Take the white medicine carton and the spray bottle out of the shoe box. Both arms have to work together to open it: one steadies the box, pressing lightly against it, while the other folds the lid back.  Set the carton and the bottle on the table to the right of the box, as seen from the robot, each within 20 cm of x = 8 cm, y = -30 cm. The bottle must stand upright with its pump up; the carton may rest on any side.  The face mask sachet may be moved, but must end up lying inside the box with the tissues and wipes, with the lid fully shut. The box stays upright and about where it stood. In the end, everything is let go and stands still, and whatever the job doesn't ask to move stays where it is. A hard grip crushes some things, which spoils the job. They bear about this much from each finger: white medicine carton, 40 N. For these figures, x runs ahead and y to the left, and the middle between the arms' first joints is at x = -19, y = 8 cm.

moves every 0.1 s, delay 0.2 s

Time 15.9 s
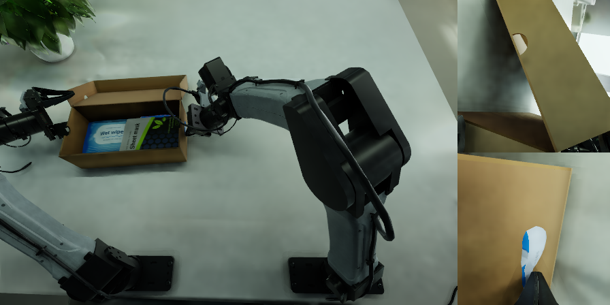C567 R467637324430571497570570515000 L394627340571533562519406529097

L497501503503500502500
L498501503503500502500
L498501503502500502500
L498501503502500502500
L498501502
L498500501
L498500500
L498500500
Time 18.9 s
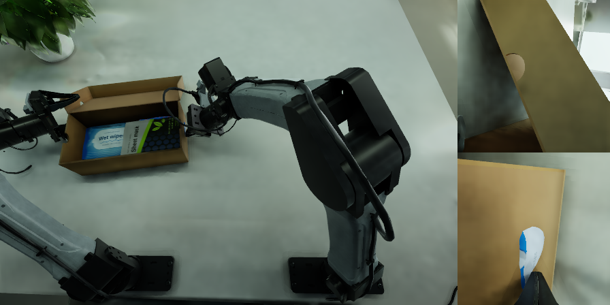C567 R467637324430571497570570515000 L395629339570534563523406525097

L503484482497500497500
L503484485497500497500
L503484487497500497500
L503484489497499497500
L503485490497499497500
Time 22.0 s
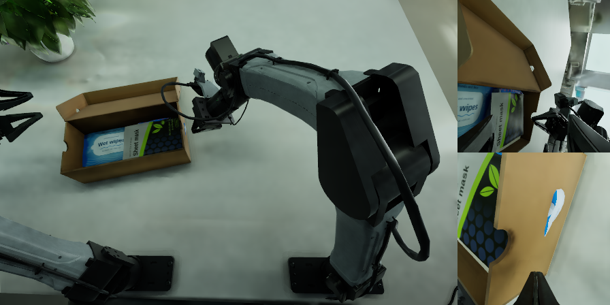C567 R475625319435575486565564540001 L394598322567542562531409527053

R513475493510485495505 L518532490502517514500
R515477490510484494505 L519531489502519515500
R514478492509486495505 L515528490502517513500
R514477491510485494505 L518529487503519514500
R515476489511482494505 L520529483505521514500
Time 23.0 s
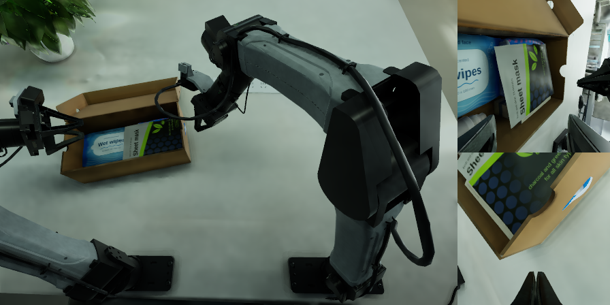C567 R479615315446582479548550572004 L415611312580551533551414510053

R510486492505493496500 L504519490505512509500
R510489494503496497500 L502518491505511508500
R509489496502498497500 L503518491504511508500
R508488496502499498500 L502518493504510508500
R507488496 L501517494504509508500
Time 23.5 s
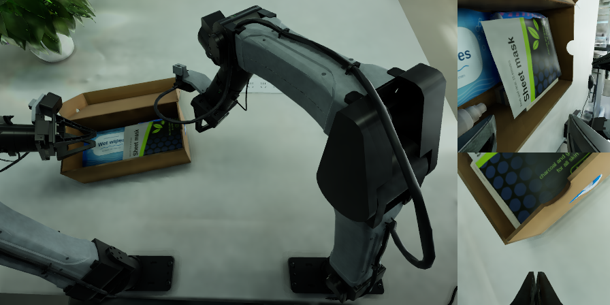C567 R480613314450584478542545579004 L420614308582552523554416502053

R506488498 L500517494504508507500
R504490499 L499517495505508507500
R502494500 L499518495505508507500
L497517497505507508500
L495515499505506508500
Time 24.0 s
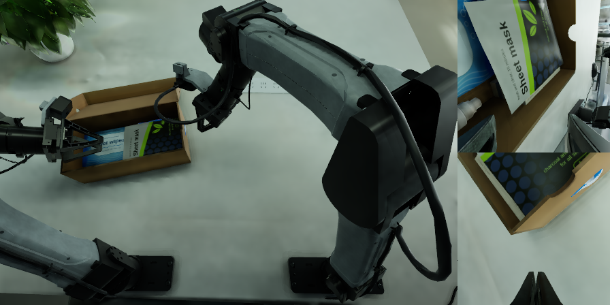C567 R482610313451585479542543580004 L424615306583553517554416498053

L492514501505505508500
L491515502505504507500
L491515502505503507500
L491514502505503507500
L492514503504502506500
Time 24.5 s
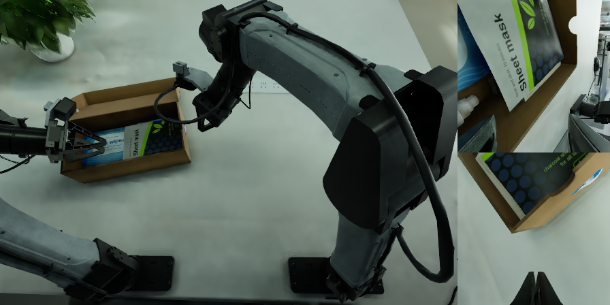C567 R482610313452585479542543580004 L425616305583554515555417496053

L493511503504502505500
L495508502503501503500
L497506501
L499504501
hold
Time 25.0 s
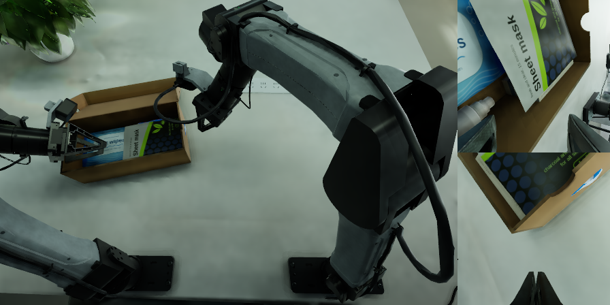C567 R482610313452585479542543580004 L423619305580558515560420491053

hold
hold
hold
L509509503498499498500
L517517506498498497500
L523522508498497497500
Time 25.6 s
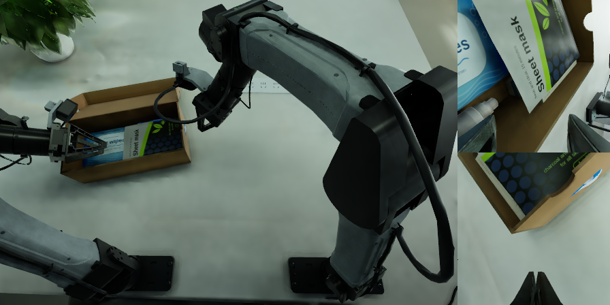C567 R482610313452585480542543580004 L423620305580559515560421490053

L525522512499497498500
L523519514501496499500
L522516515502495500500
L513508513503495500495
L505500512503496500495
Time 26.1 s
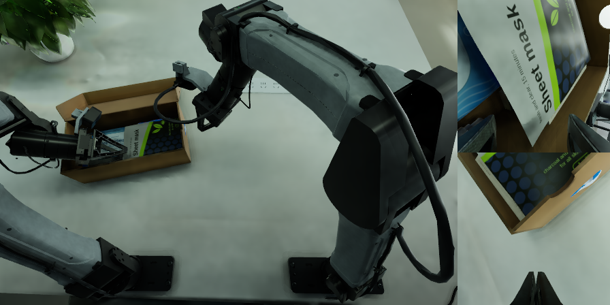C567 R482610313451585480542543580004 L434629306581557511558419493053

L499494512504496500492
L499493509503497500492
L499493508503497500492
L499493507503497500492
L499493506503498500492
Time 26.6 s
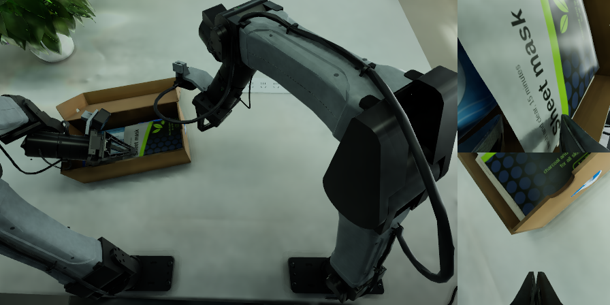C567 R482610313451585480542543580004 L435631307581557513558419494040

L500494504502499500492
L500496503501499500492
L500498502501500500492
L499499501501500500492
L500499501501500500495
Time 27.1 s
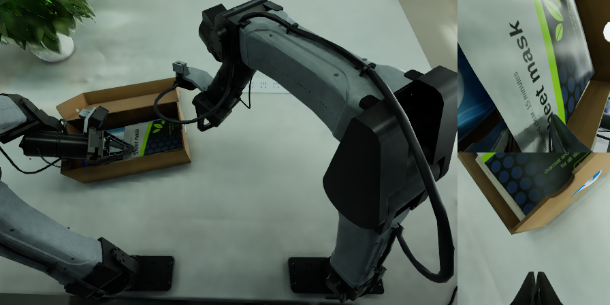C567 R482610313451585480542543580004 L435629309581557516558419494025

hold
hold
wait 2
L501487501500501500495
L502475502500501500495
R499501500502493498500 L505462503500500500492
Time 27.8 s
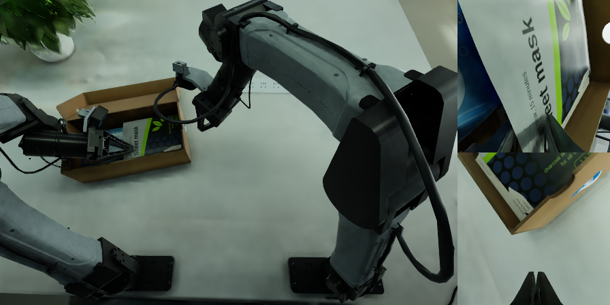C567 R482610313451585480542543580004 L435629309581557516558419494021

R498501500505486497500 L509456502500501500492
R498502499508481495500 L513455499498500499493
R500505494509477493500 L514456499497500498494
R501506492510475491500 L506460493496495498495
R502506493510474491500 L497463488495491498495
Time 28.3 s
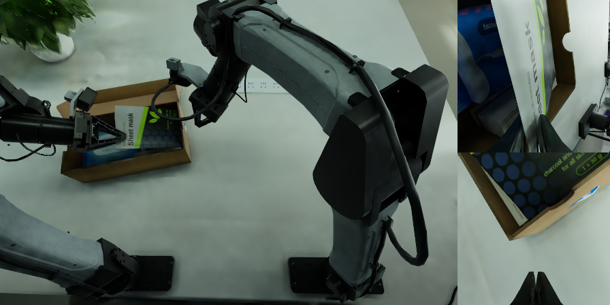C567 R479609315454587480532537587004 L437612311580558518560421490009

R504506494510474491500 L486475480494484498495
R505506494510475490500 L478485477494479498500
R503507493510475490500 L475494474493475498500
R501508492510474490500 L477499473493475498500
R495511490507479491500 L476500476495475498506
